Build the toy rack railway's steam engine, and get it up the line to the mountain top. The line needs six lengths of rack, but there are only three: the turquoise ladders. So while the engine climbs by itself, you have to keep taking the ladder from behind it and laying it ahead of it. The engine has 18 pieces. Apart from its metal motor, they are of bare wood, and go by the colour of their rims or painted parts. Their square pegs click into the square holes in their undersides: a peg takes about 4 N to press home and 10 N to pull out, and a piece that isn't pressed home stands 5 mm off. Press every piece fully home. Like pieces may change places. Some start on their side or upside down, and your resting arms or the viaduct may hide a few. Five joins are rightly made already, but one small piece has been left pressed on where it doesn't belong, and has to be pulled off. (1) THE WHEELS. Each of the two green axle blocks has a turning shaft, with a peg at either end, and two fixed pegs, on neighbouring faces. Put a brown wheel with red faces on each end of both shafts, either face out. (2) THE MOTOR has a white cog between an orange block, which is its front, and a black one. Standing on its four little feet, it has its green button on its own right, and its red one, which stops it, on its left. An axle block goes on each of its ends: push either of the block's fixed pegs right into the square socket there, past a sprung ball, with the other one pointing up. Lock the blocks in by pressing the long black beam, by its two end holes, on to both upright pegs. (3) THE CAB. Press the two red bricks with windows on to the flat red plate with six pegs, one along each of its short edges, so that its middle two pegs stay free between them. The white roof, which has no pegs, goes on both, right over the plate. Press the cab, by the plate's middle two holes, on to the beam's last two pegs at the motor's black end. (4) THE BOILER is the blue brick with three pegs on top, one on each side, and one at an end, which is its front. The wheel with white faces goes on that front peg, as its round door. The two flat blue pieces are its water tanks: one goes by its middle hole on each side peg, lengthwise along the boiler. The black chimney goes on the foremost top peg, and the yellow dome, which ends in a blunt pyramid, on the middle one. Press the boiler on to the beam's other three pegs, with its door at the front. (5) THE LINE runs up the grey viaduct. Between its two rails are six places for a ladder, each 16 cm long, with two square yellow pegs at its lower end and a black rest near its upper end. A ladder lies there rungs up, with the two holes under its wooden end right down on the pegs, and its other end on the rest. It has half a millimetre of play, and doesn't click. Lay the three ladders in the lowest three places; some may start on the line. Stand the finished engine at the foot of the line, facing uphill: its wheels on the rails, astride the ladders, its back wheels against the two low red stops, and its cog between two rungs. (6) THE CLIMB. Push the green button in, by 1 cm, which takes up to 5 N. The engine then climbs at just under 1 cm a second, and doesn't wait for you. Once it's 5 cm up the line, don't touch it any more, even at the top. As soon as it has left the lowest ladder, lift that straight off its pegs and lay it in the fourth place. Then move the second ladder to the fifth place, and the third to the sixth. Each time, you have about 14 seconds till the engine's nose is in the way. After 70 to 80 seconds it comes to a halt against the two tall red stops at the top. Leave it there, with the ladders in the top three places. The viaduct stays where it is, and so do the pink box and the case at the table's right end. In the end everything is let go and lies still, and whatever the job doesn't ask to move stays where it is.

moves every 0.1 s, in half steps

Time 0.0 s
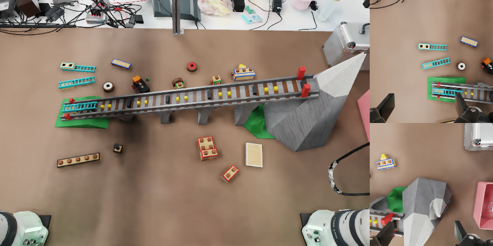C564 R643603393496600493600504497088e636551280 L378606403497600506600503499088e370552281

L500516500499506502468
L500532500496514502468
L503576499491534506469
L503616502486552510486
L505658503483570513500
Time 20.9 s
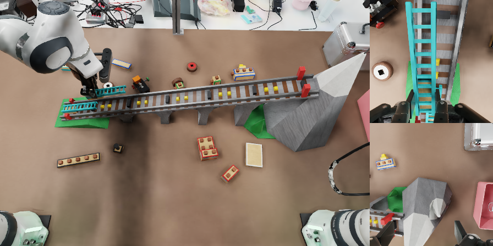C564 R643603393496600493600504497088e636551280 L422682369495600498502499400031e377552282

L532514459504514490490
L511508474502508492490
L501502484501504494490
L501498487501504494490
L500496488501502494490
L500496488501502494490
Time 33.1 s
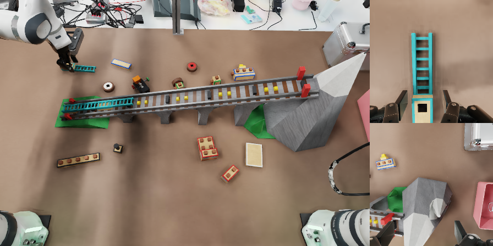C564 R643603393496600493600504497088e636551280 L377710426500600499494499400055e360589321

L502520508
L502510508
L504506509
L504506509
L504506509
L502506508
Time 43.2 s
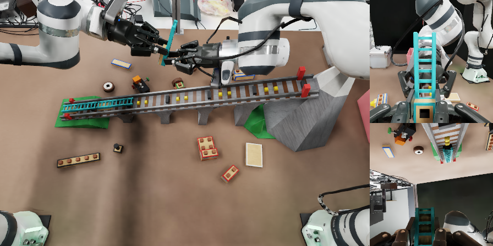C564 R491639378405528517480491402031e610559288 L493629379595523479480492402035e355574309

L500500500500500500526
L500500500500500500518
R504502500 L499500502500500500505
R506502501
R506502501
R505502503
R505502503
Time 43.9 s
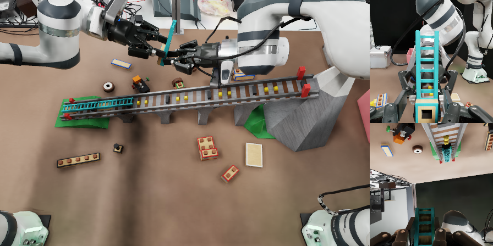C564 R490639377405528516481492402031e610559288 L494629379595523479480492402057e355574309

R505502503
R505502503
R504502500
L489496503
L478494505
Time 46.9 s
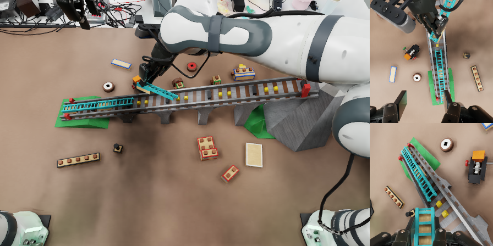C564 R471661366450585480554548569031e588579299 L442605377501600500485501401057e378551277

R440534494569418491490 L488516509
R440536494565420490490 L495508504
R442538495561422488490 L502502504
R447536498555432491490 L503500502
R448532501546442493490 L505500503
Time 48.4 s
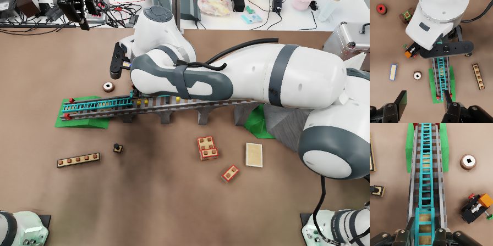C564 R461674364469595500502500600031e577589295 L441607379500600501486501401058e378551278

R490498501
R496500502
hold
hold
R500498496
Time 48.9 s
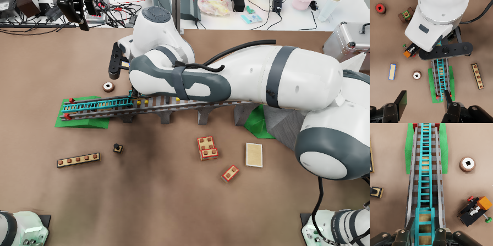C564 R460674365468595501501499600031e576590295 L441607378500600500486500401058e378551278

R500498496
R500498496
R500498496
R500498496
R502498497
R502498497
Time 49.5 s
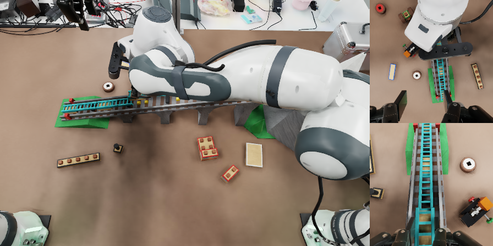C564 R460674365468595500501500600031e576590295 L441607378500600500486500401058e378551278

R504500498
R514508497
R524518496500502500490
R524528496500504500490
R524534496
R518530494
R512526496
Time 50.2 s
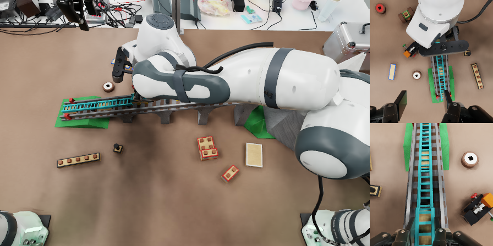C564 R462679365468595500503501600031e576590295 L441607378500600500486500401058e378551278

R508520495
R507518497
R506516499
R506516499
R503512499
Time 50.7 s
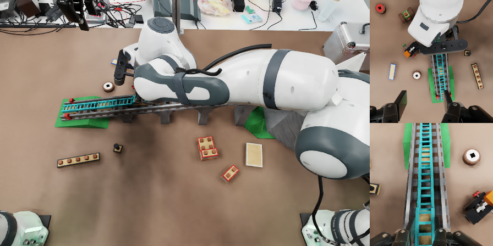C564 R462681364468595500503501600031e576590295 L441607378500600500486500401058e378551278

R503510499
R502508501
R502506501
R502506501
R502506501
R503506499
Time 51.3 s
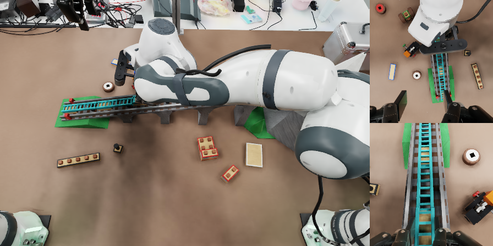C564 R462682364468595500503501600031e576590295 L441607378500600500486500401058e378551278

R503504499
R503504499
R504504498
R504504498
R504502498
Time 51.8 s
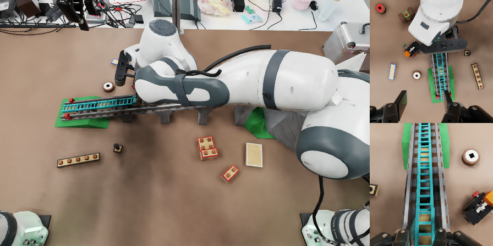C564 R462682364467594501503500600031e577589295 L441607378500600500486500401058e378551278

R504502498
hold
hold
R500496500
R500494500
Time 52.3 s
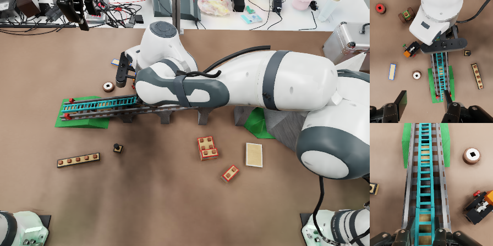C564 R463683364467595501503500600031e577589295 L441607378500600500486500401058e378551278

R500500500
R502508501
R502508501
R502508501
R502508501499502497514
R502506501499502497512
R502506501499502497512
R501506503499502497507
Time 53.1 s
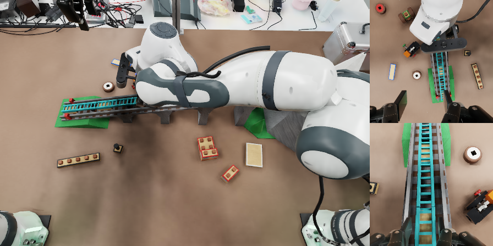C564 R463684364468595501503500600043e577589295 L441607378500600500486500401058e378551278

hold
R498498503
R496494502
R496494502
R496494502
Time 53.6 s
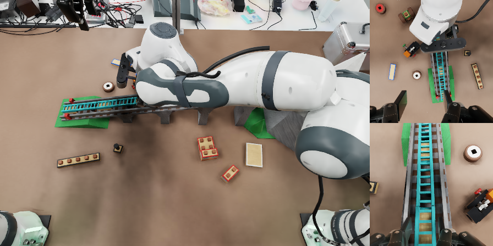C564 R463684364468595500504501600043e576590295 L441607378500600500486500401058e378551278

R496496502
hold
hold
R499504502
R499504502
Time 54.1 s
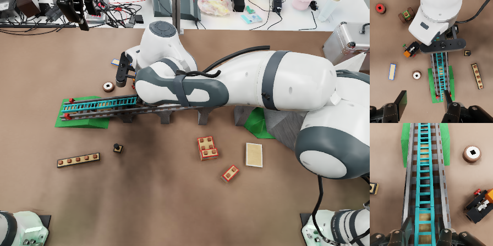C564 R463684364468595500504501600043e576590295 L441607378500600500486500401058e378551278

hold
hold
hold
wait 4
R506488499
R508478498
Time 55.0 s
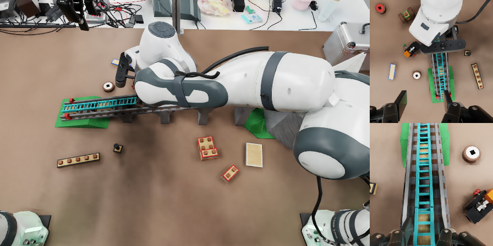C564 R463684364469595501504500600043e576590295 L441607378500600500486500401058e378551278

R515454498
R525432497
R534408495498500499524
R539392494498502499524
R556396511494522494523
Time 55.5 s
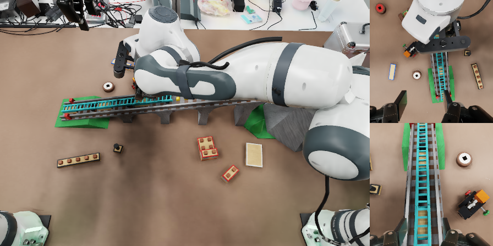C564 R464671366468595502506500600062e578586294 L441607378500600500486500401058e378551278

R572408528490540489511
R591448551487562483500
R596482566487574480500
R593520574486582477500
R588542578486586477500
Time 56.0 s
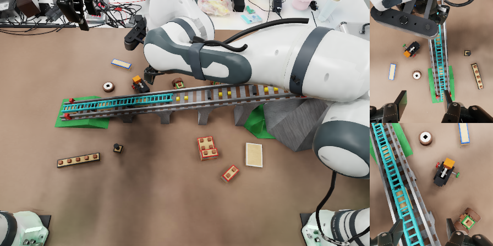C564 R481663377482598505547504588067e581582294 L441607378500600500486500401058e378551278

R583566582487588475500
R577584588487588475500
R570602585488580478500
R562614583490574482500
R542612566491556488500
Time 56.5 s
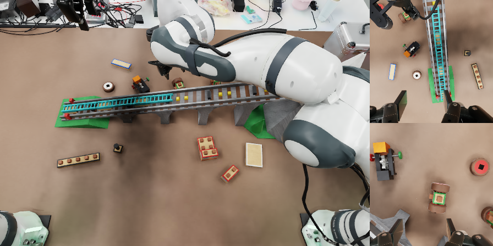C564 R498679392502600503586497550067e578596301 L441607378500600500486500401058e378551278

R526604549493542493500
R508576529494524501500
R495550516495512504500
R492520505496506507500
R492502502495502509500
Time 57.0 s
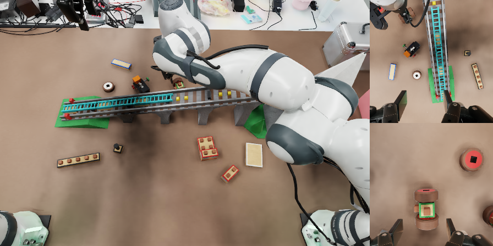C564 R501692397507600503592493538067e576610306 L441607378500600500486500401058e378551278

R493496500495502509500
R496496500493502507500
R497498498493502507500
R498500499493502507500
R497502501493500507500
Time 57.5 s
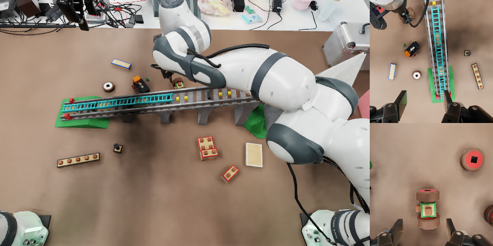C564 R501691397505600502593495537067e576610306 L441607378500600500486500401058e378551278

R500502500495500504500
hold
R497502498
R495502497
R497502498
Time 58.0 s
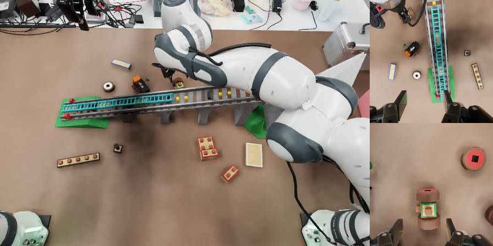C564 R501692397504600500593497537067e577611307 L441607378500600500486500401058e378551278

hold
hold
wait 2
R501516498
R501532498
R501554498
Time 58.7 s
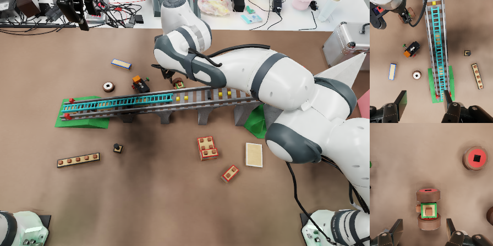C564 R501694396504600499593496537067e577612307 L441607378500600500486500401058e378551278

R500570500
R498578503
R500576504
R500562504e497512501
R500548504
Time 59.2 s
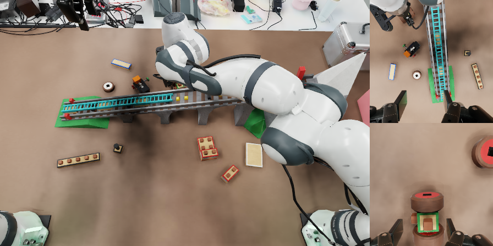C564 R501707396505600499593496537067e576618308 L441607378500600500486500401058e378551278

R497530505
R499518506
R499508506e499488497
R498504508
R498504508
R498504508
R498504508e499486497
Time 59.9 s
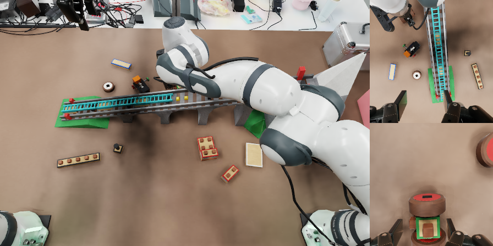C564 R501710396505600499593496537067e576619308 L441607378500600500486500401058e378551278

R498504508e499486497
R499504506502500504460e499486497
R499504502501500503460e499486497
R501502498502500501460
R503500495500500500460
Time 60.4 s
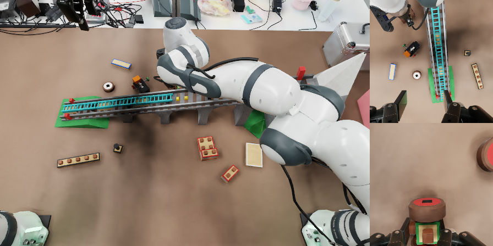C564 R501711397503600501593497537043e576619308 L441607378500600500486500401058e378551278

R503500495500500500460
R504500493498500499460
R504500493498500499460
R502500492
R501500494
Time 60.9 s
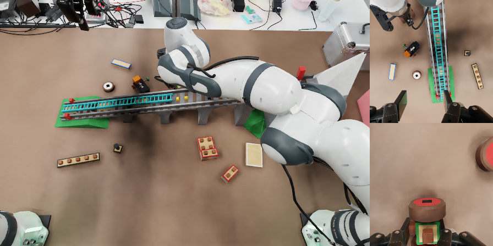C564 R501711397502600501593498537043e576618308 L441607378500600500486500401058e378551278

R501500494
R499500494
R500500496
R500500496
hold
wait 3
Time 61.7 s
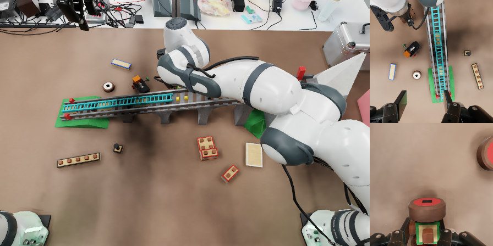C564 R501711397503600500593498537043e576618308 L441607378500600500486500401058e378551278

hold
hold
hold
hold
hold
R499490502 L503512502500492500513
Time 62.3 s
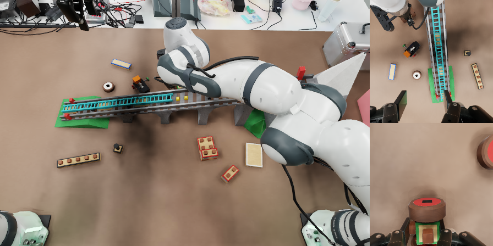C564 R501711396503600500593497537043e576618308 L441607378500600500486500401058e378551278

R499480502 L506522506500484500512
R499458502 L513552513501460498512
R499438506 L520580522501440498500
R503424507 L526612530501420498500
R511418509 L529632537500406500500
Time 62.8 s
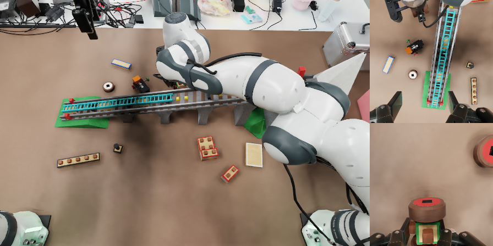C564 R501704396503600499593498537043e576614307 L443617380501600500517500401070e377551279

R534424509 L533644542500400500500
R559432508 L535648543501398503500
R591432509503500502490 L537648544501398503500
R611430510504500505490 L537646544501398503500
R616432506506500506490 L535644545501398503500
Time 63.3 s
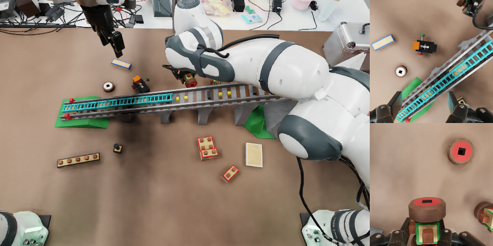C564 R512693397503600499593498537043e580599305 L448642385501600499575498434070e378556289

R612434498503500507490 L535644545502396504500
R582448497503498507490 L537644544502396504500
R555462499503498507490 L538644542502398504500
R527478505506498506490 L539646540501398506500
R510488511507498504490 L537646539501398506500
